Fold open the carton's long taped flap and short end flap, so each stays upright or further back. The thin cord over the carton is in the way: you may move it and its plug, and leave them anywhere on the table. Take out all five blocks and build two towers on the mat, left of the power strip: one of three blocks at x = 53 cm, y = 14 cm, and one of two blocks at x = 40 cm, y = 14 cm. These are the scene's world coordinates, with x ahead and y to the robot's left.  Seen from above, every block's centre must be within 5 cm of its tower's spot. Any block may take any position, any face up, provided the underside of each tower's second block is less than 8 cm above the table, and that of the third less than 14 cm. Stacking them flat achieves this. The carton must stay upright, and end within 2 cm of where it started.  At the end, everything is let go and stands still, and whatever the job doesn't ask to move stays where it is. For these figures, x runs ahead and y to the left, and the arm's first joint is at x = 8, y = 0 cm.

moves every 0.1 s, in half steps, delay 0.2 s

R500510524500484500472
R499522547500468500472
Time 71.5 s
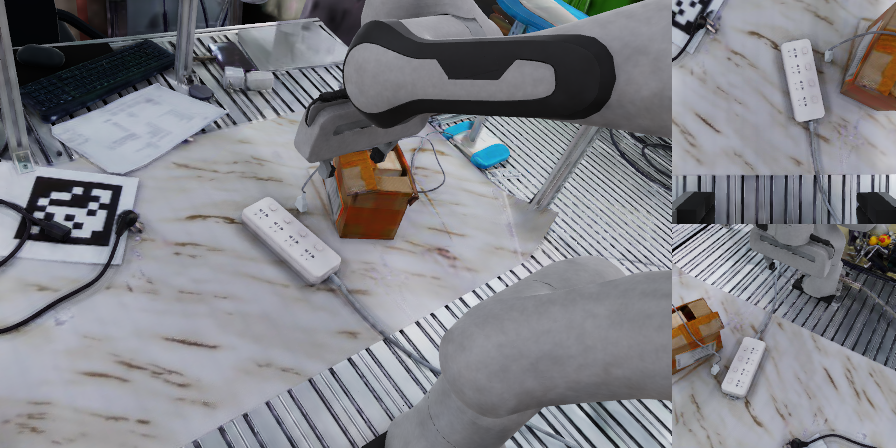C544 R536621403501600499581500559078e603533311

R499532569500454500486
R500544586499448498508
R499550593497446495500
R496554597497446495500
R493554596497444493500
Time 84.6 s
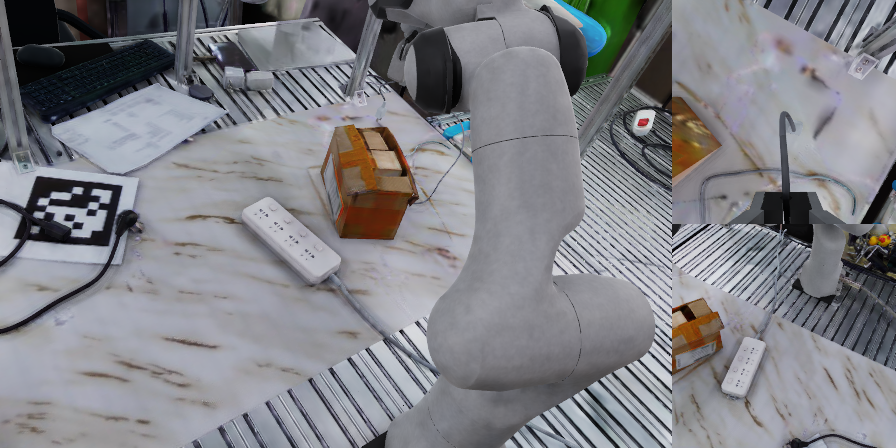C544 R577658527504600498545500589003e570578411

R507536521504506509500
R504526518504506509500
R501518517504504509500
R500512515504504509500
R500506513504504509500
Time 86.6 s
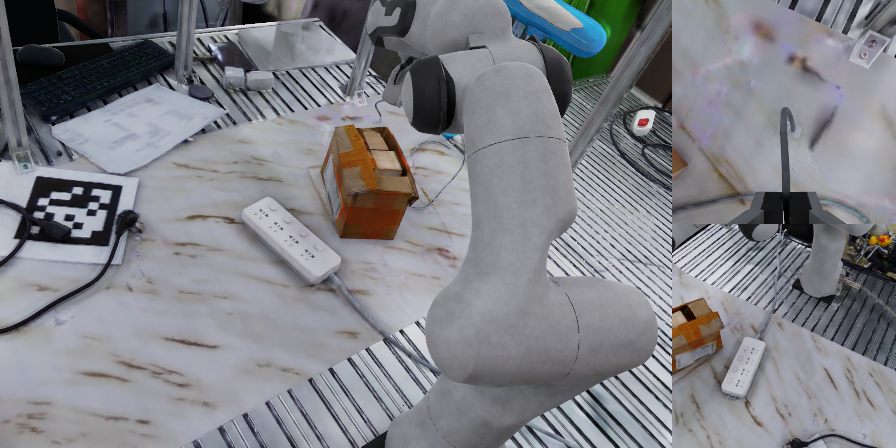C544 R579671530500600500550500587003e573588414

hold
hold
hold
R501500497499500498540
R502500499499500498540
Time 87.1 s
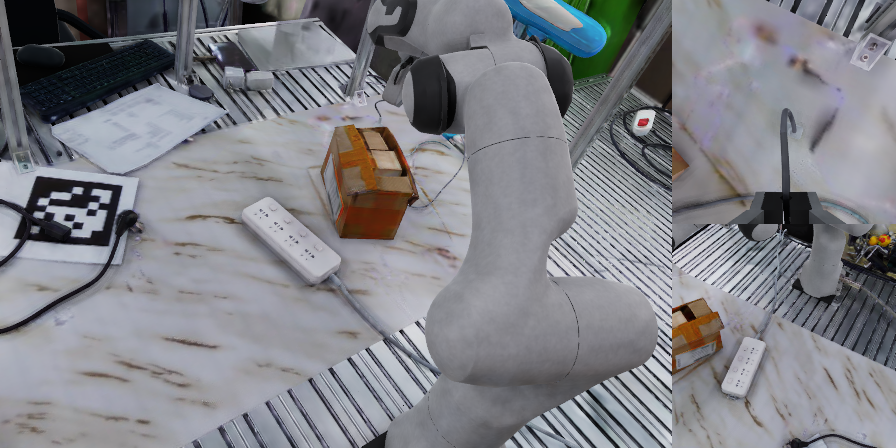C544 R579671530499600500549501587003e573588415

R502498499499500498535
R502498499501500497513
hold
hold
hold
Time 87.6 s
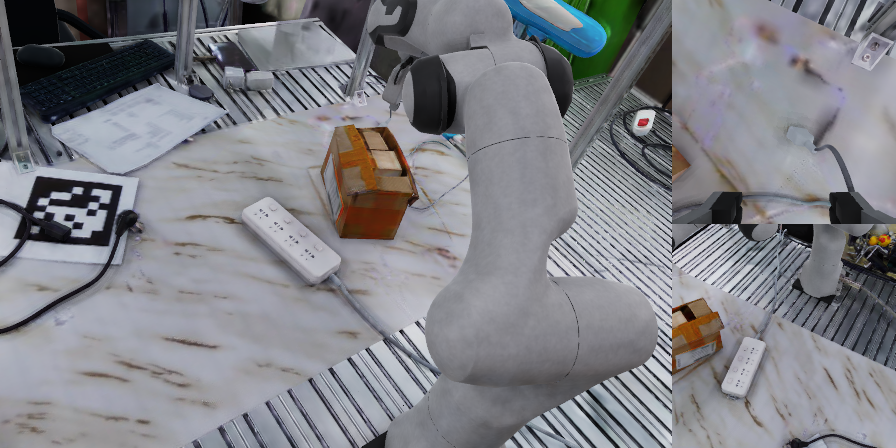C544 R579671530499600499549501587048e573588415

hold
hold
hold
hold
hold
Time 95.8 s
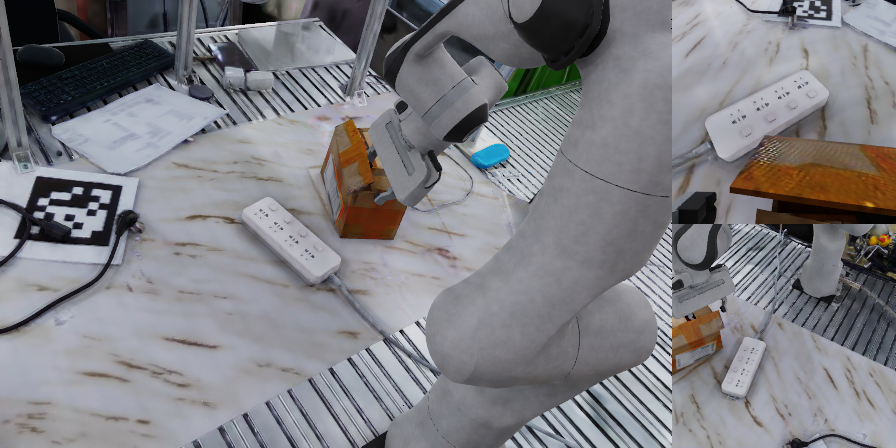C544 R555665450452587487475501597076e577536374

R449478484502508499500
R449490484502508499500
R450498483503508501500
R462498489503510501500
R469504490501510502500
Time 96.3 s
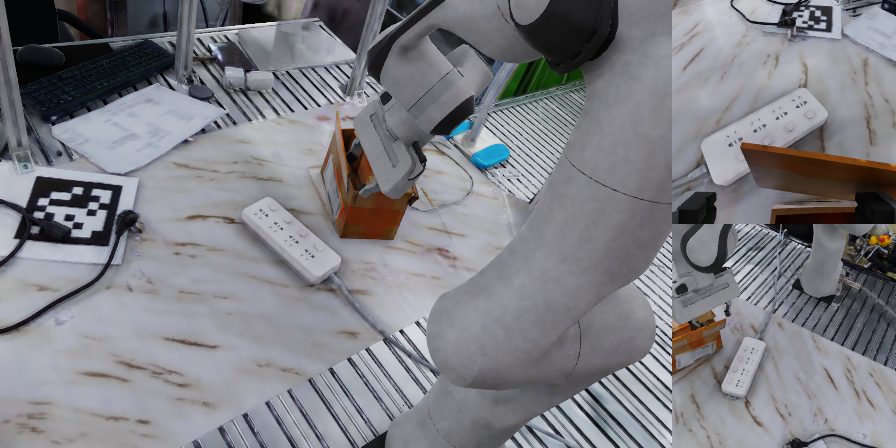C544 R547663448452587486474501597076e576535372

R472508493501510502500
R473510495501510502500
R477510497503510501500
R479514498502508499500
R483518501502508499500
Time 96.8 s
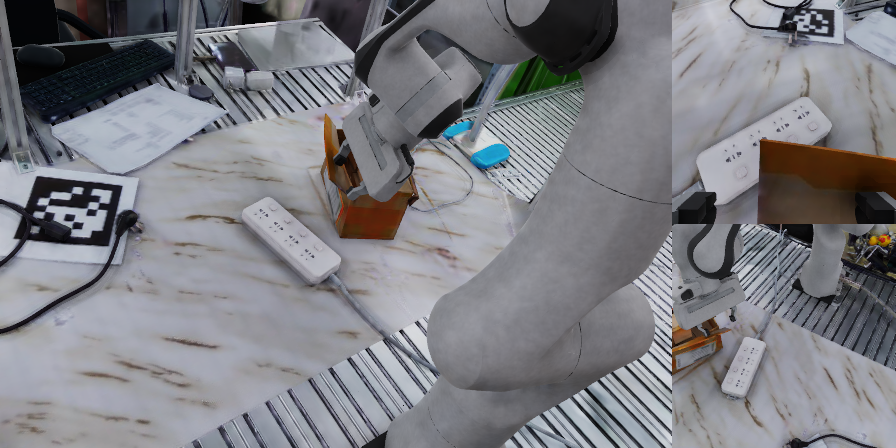C544 R543664446452586487475501597076e574535371

R483522501500508500500
R484526503500508500500
R484524503500508500500
R487520506503508501500
R490516507503508501500
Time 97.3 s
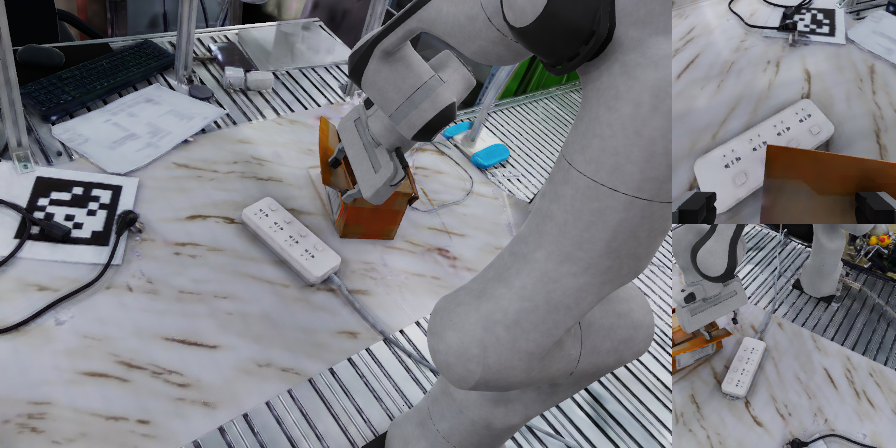C544 R541666445452587486475501597076e574535372

R491512509503508501500
R493510508503506501500
R493510508503506501500
R494510505
R495508504
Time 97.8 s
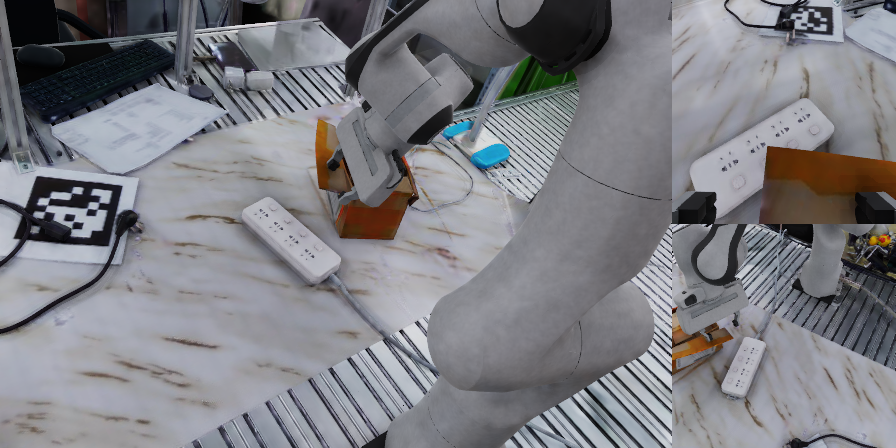C544 R540667446451586488477501597076e573536373

R499506503
R502502504
R503498505
R503496505
R502496504
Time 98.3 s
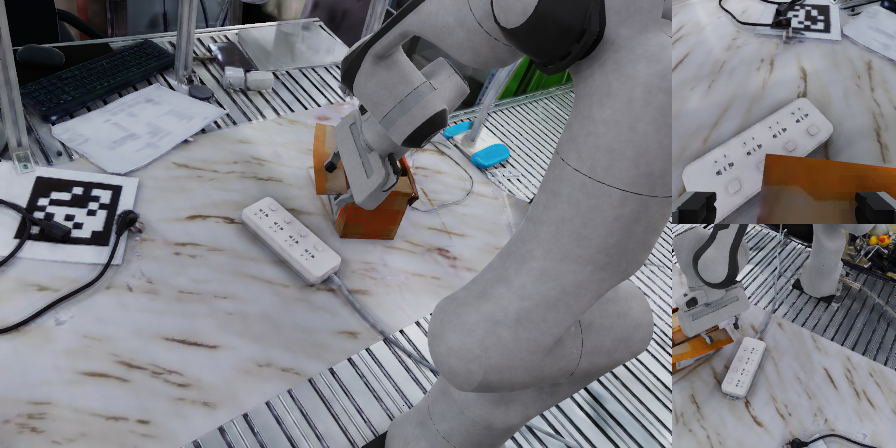C544 R540668446451587489478500598076e572536374

R499496503
R496496502
R496498502
hold
hold
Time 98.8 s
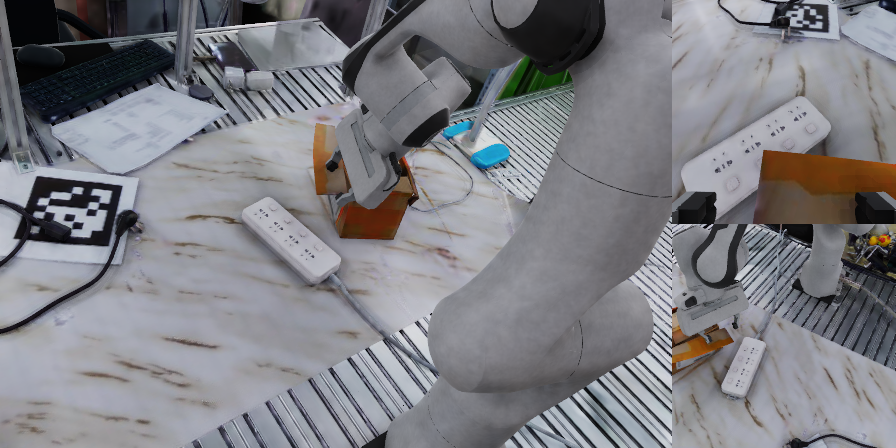C544 R540668446451587489478500598076e572536373

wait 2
R504474498
R506450499
R511434515496514495500
R516422526493526490500
R519430535491538484500
R518444538489544481500
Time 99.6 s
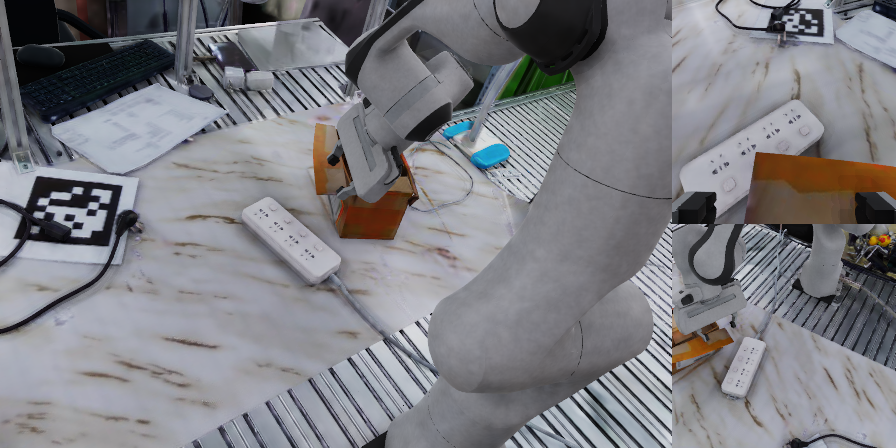C544 R541663450451587491483501599076e573536372

R517462541488548479500
R518476544489550476500
R517482547489552476500
R517486552489552476500
R517490556489552476500
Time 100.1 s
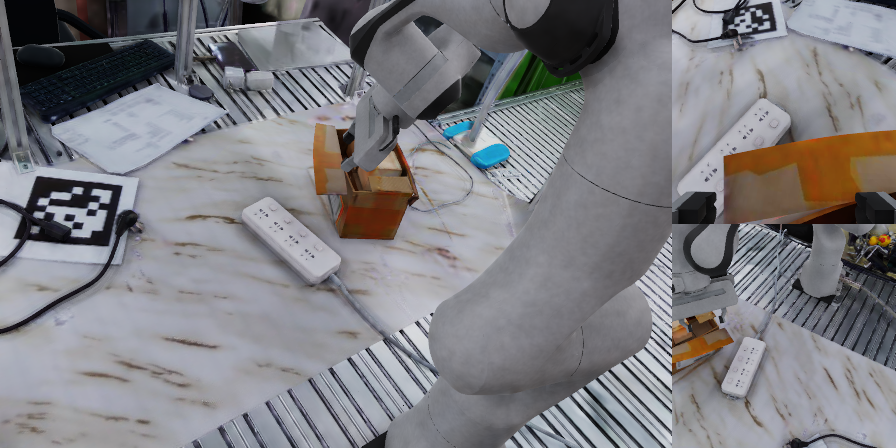C544 R543656458458591497513509599076e573534370

R519494560491552476500
R518498562490552474500
R516500563490552474500
R514500564491552476500
R514500564491552476500
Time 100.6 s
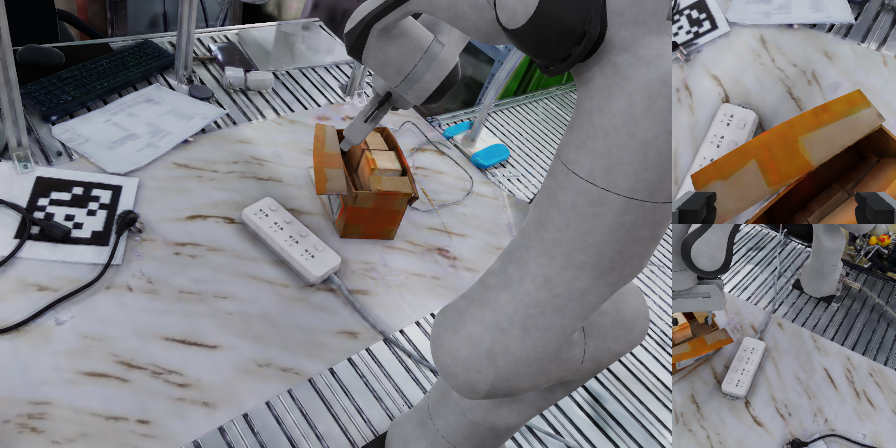C544 R546654467469595502545513588076e572536372

R516502563489552476500
R517504560487552477500
R516510554486552480500
R515516552484552481500
R516530543483552482500
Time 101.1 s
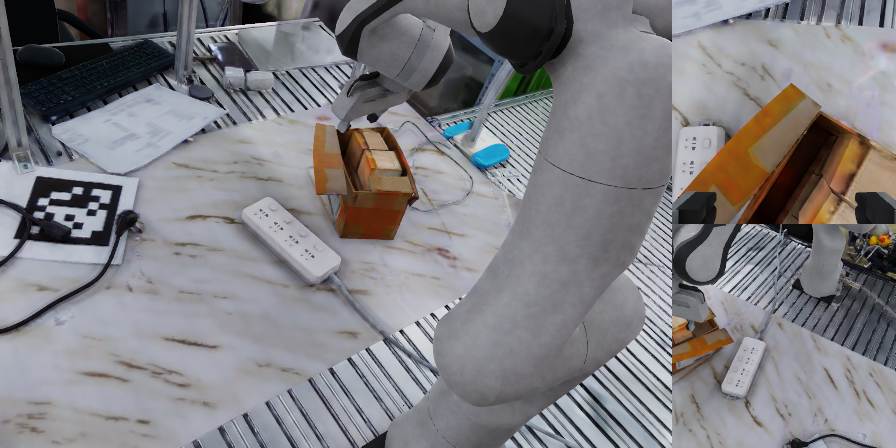C544 R548654477481598503572512568076e568540378

R515540537482552484500
R516550530484544485500
R516556526488534488500
R513540518491520491500
R509534516495512494500
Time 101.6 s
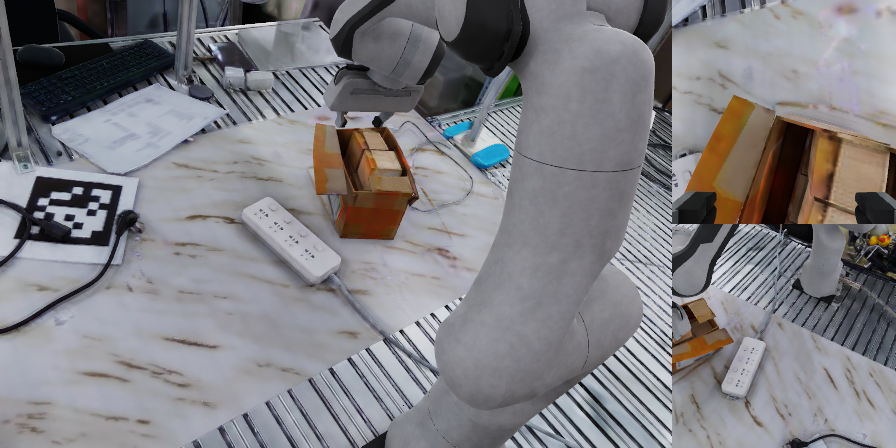C544 R551661483488599497589512543076e563545384

R509528514498508496500
R507516510499508498500
R506514508499508498500
R506512508500506500500
R505514506500506500500
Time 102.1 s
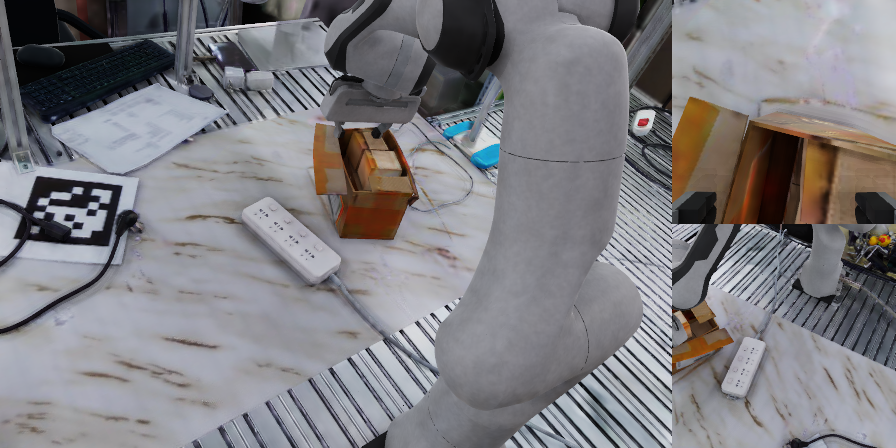C544 R552667484490599495591511541076e561549388

R503516507500506500500
R503518507503506501500
R502520508503506501500
R502520508503506501500
R503526505503506501500
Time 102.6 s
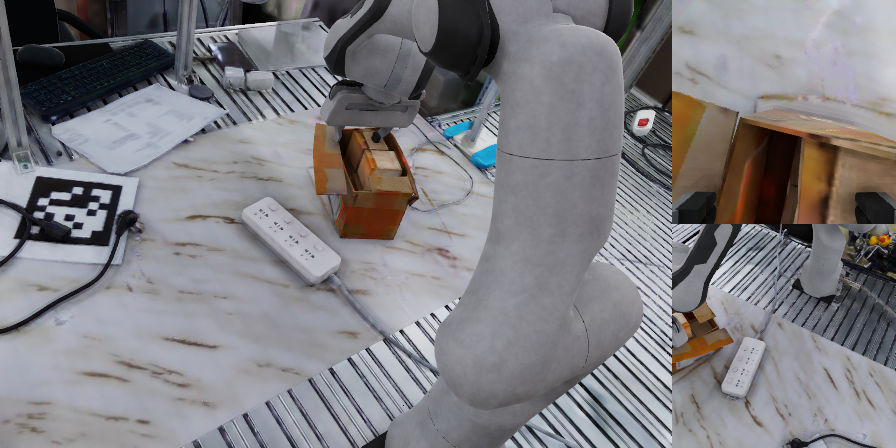C544 R552668484491599495591510540076e561550389

R503526505503506501500
R503526505
R503526505
R502526504
R502526504
R502526504
R502526504
R502526504
R502526504
R502526504
R502526504
R502526504
R502526504
R502526504503504501460
R502526504503504501460
R500524504503504501465
R495522498498504501486
R491520495498502501507
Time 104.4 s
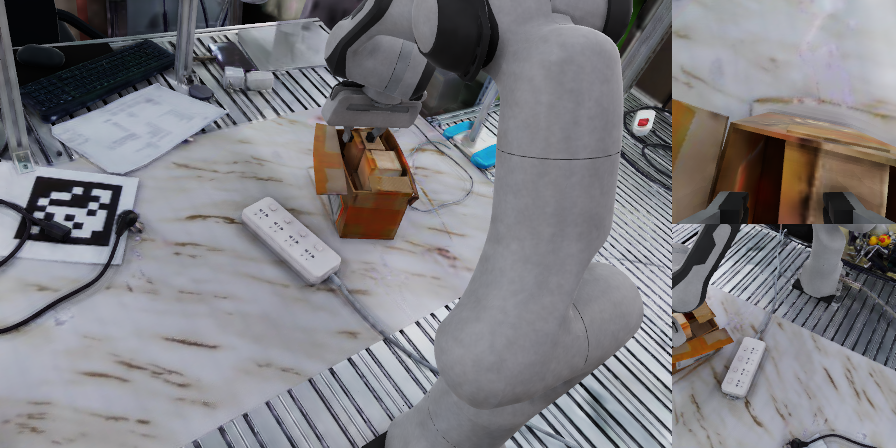C544 R554669485491600497592510539019e561551390

R495520494
R496520495
R496520495
R496520495
R496520495
R496520495
R496520495
R496520495
R496520495
R496520495
R496520495
R496520495
R496520495
R496520495
R496520495
R496520495
R496520495
R496520495498502501474
R496520495498502501474
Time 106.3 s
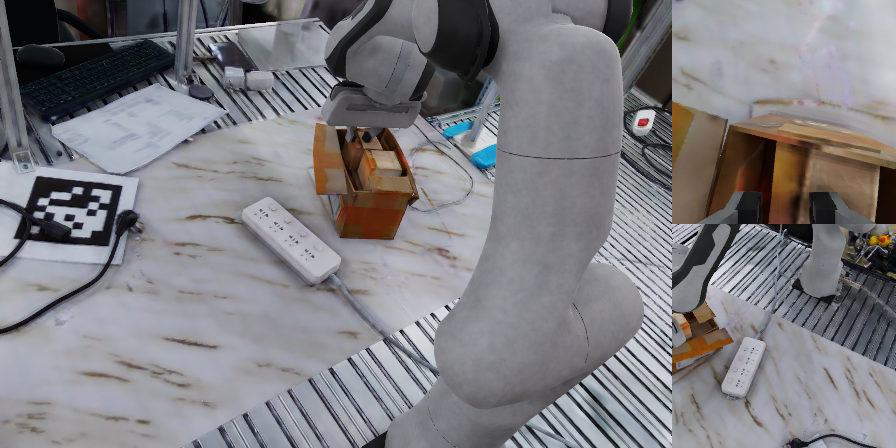C544 R553669485491599497591510539026e561551390

R496518495498502501487
R495518494
R495518494
R495518494
R495518494
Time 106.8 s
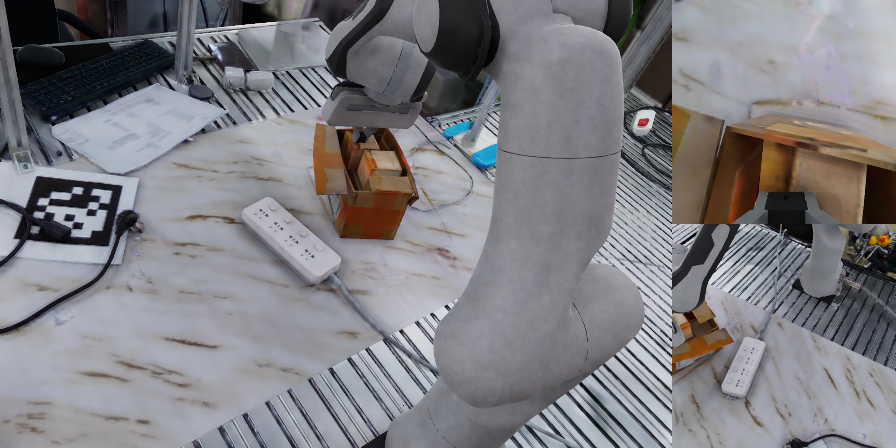C544 R553669485490599497592510539000e561551390

R495518494
R495518494
R495518494
R495518494
R495518494
R495518494
R495518494
R495518494
R495518494
R495518494
R495518494
R495516494
R495506494497502499540
R495496494497502499540
R495486494497502499540
R510478498499502498540
R520478500501502497526
R524478500500502496515
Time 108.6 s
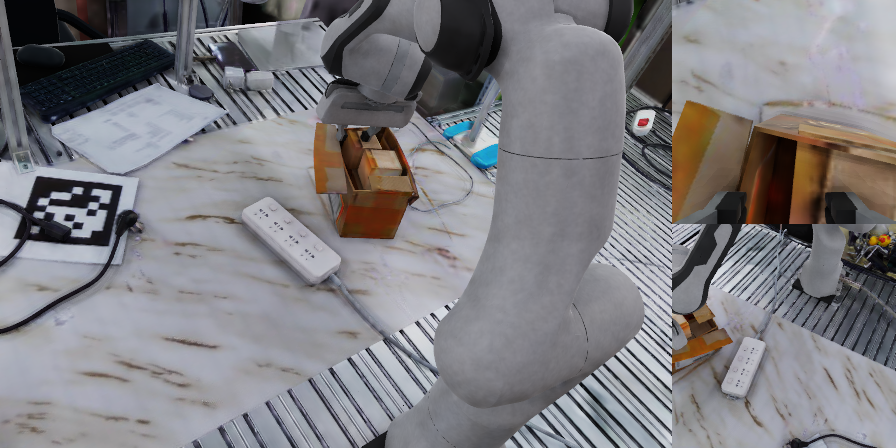C544 R550669484489599496591512539055e561550390

R523480498
R519480498
R521482503501504493500
R526484508503506488500
R527486512504508485500
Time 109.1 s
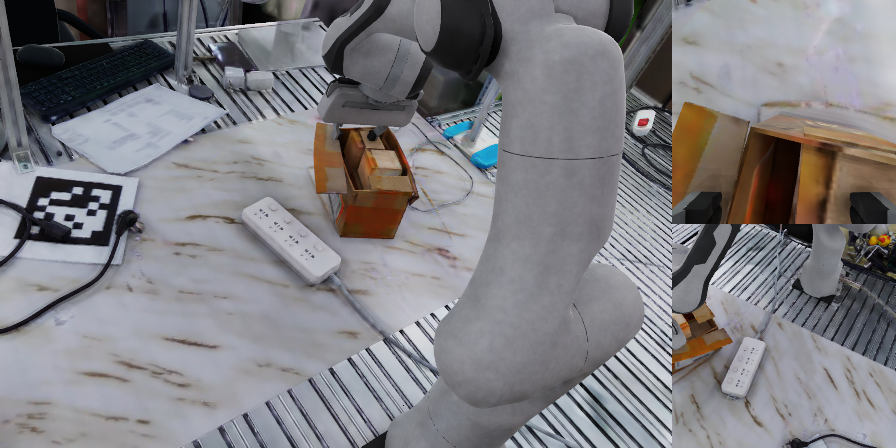C544 R551668485489599496592512538070e561550390

R525488515505510482500
R516492517507510481500
R513494518508508483500
R508498516507504486500
R505498515507502490500
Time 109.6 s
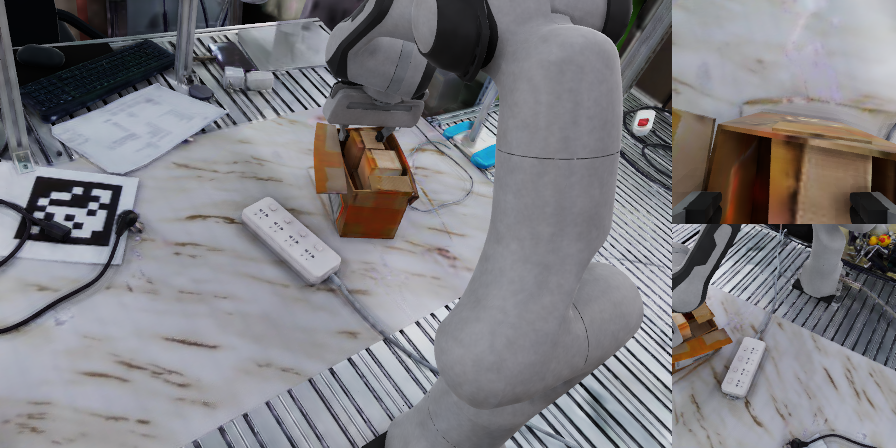C544 R555669486496600497594505533070e561551390

R505500515505500491500
R506504513506500493500
R506508513506500493500
R506512513506500493500
R503516512506500493500
R502518510504500494500
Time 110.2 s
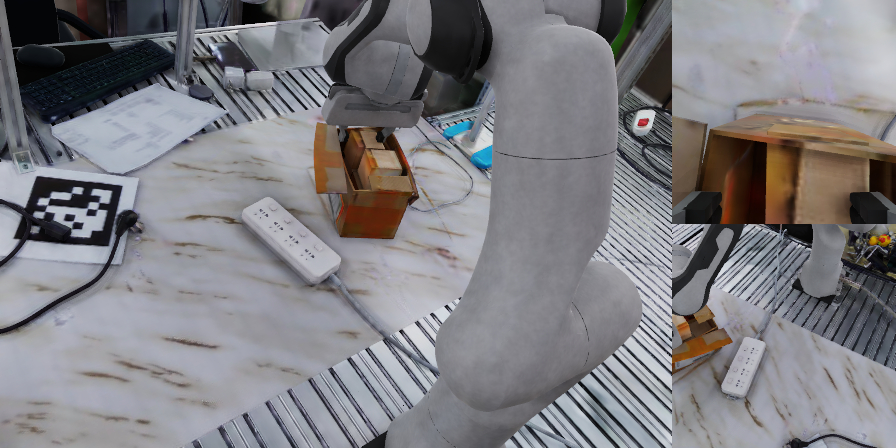C544 R555669486497600498595504532070e560551390

R502520510504500494500
R502522508504500494500
R501526506504500494500
R499528507504500494500
R500528504504498494500
R500528504504498494500
R500528504504498494500
R500528504504498494500
R500528504504498494500
R500528504504498494500
R500528504504498494500
R500528504504498494500
R500528504504498494500
R500528504504498494500
R500528504504498494500
R500528504504498494500
R500528504504498494500
R500520504504498494500
R500510504504498494500
R500502504503498492500
R500494504503498492500
R500484504504498494500
R500476504504500494500
R500476504504500494500
R500476504504500494500
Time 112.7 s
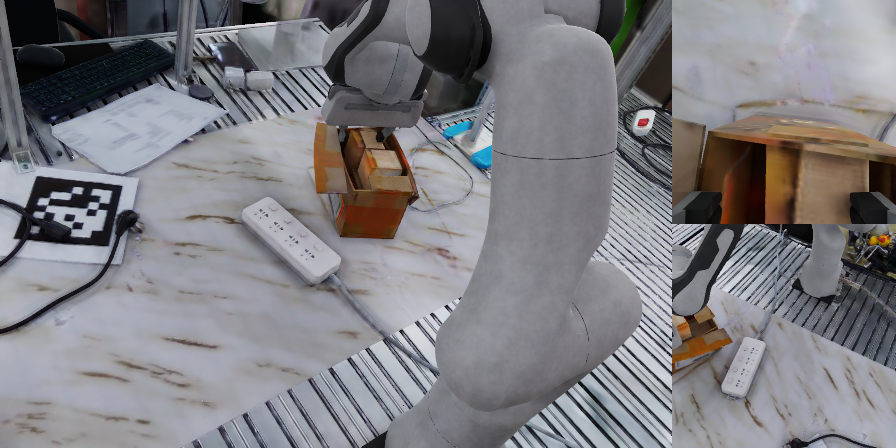C544 R555669486498600498595503532070e559551390

R501476506504500494500
R501476506504500494500
R501476506504500494500
R500478504
R500482500
R501486497
R502490495
R504494494
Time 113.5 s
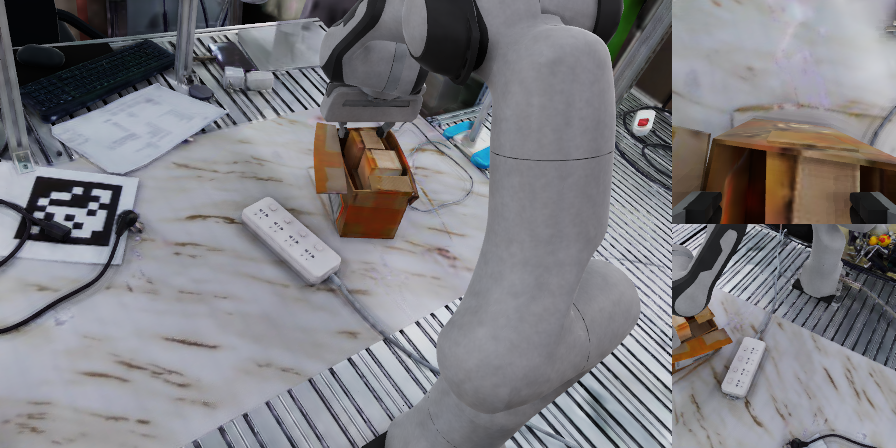C544 R555667488501600500595499532070e559551389

R503498492
R503500492
R502502490
R501502493
R501500493
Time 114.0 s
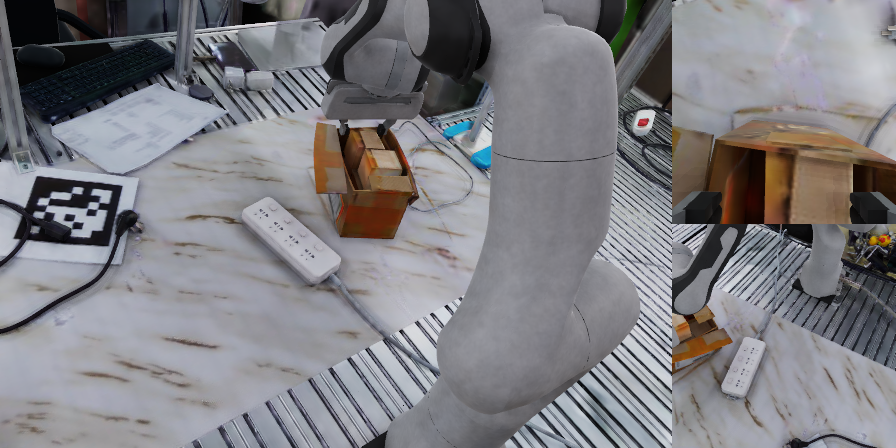C544 R555666488501600501595499532070e559550389

R498500496
hold
hold
hold
hold
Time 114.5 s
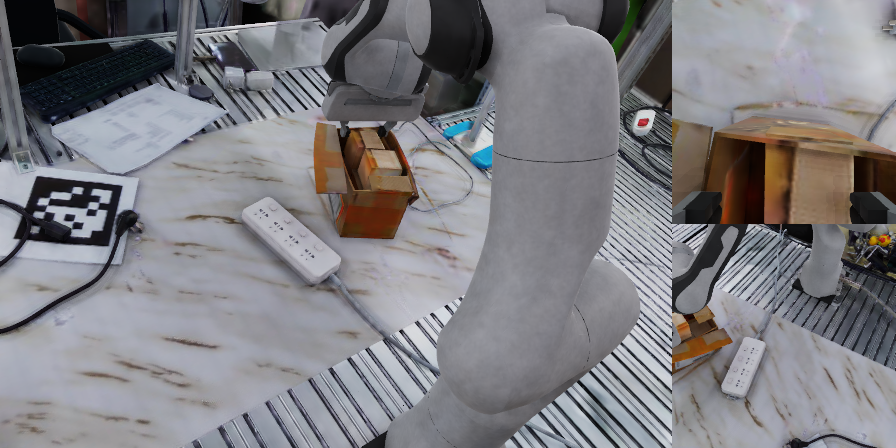C544 R555666487501600500595499532070e559550388

hold
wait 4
R491500495496492511507
R482498489491484519507
R482496489491484519506
R486500493495488518500
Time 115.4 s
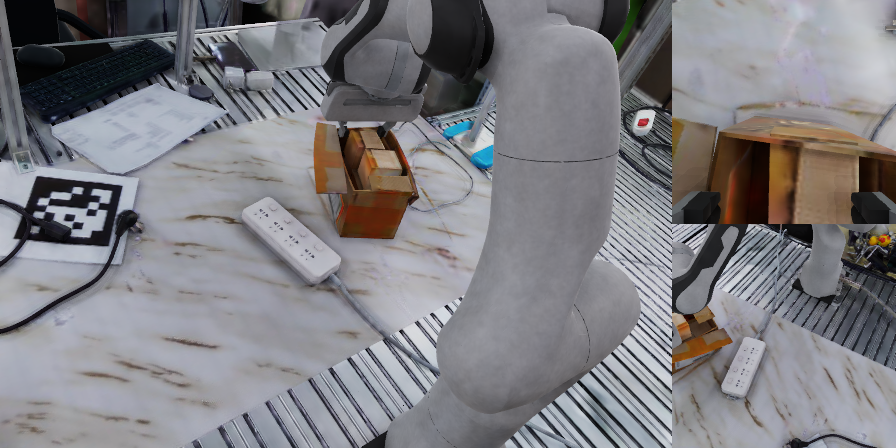C544 R554667486499600499594502534076e560550388

R489504496498492514500
R490512498499494512500
R491518495498496510500
R492522497498498510500
R495526498499498507500
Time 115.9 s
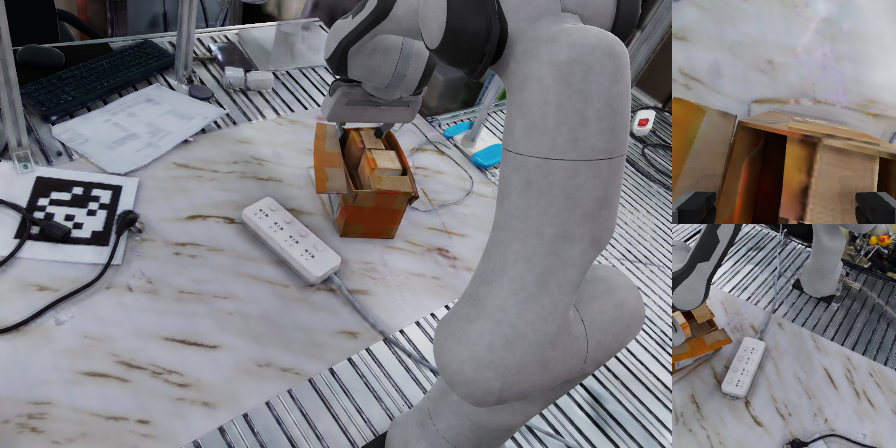C544 R553667485494600496592507539076e562549389

R496528502499498507500
R497530503501500506500
R498528505
R497526508
R498524510
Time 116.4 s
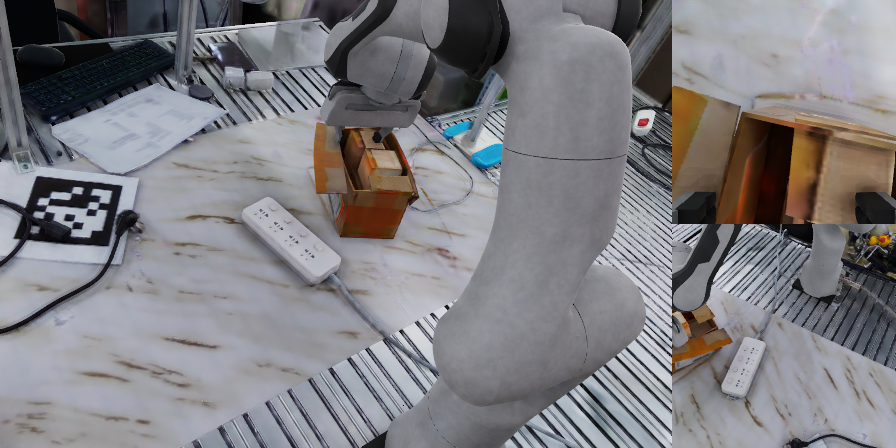C544 R553669483492600495592509539076e563549389

R496522511
R496524511
R496524511
R496524511
R496524511
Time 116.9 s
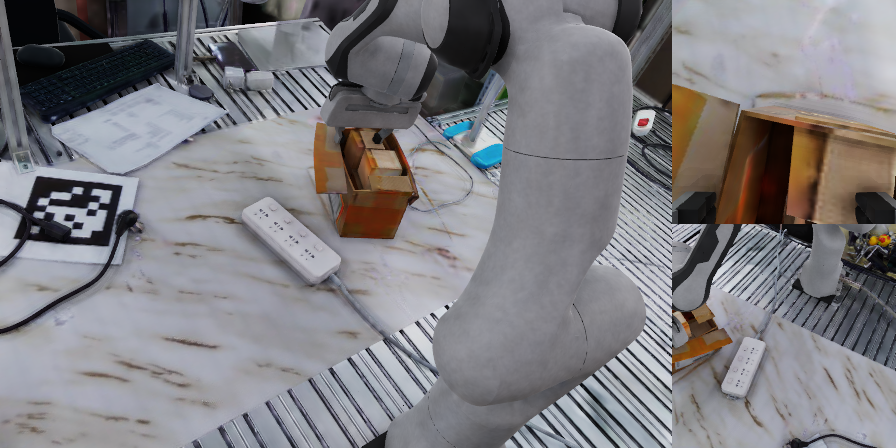C544 R553669483492600495592510539076e563549389

R496524511
R496524511
R498524510
R498524510
R497524508
R497524508503498501463
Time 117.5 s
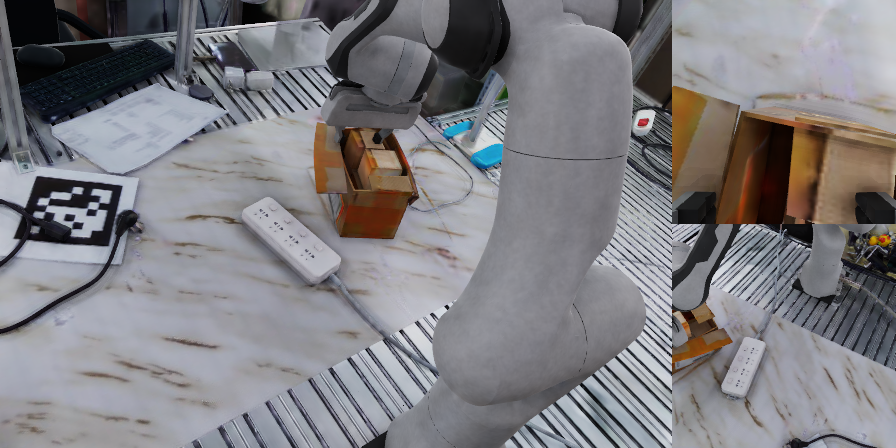C544 R553669483491599495592511538076e563549389

R497524508503498501463
R496522506500498500476
R495520503
R494518501498500501511
R499520503
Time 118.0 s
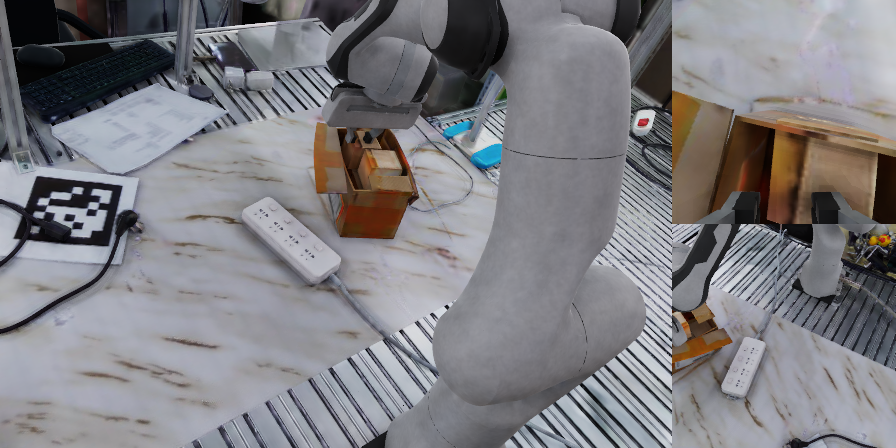C544 R552669484490599497591511540038e563550390

R499520503
R499520503
R499520503
R499520503
R499520503
R499520503
R499520503
R499520503
R499520503
R499520503
R499520503
R499520503
R499520503
R499520503
R499520503
R499520503497500499471
R499520503497500499471
